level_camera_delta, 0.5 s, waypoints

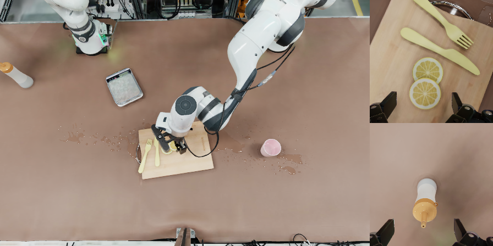R -915 817 611, 18 97 14, -58 -1 82, 85. L -74 983 263, -18 98 -10, -52 0 86, 80. Camera 1043, -2 94 34, 100 2 0

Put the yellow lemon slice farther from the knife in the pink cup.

R525517513499501500500 L500522499499504502501
